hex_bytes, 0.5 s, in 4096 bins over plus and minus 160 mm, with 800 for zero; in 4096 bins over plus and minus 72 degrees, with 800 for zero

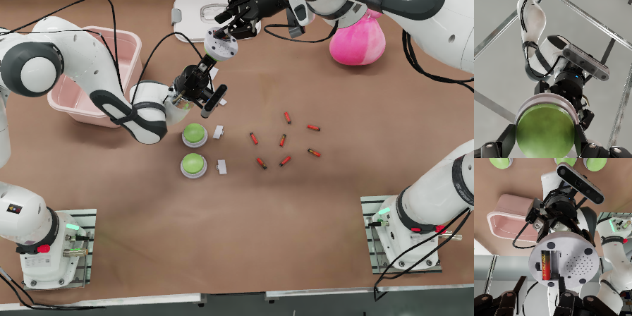R -46 725 639, -81 59 -5, 6 0 -100, 36. L -58 782 614, 50 -87 3, 42 27 87, 67. Camera 1195, -1 92 39, 100 1 0

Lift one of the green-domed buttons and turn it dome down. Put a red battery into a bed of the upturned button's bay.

7EE75D7E08008008009277FD7FA803800800800AC6
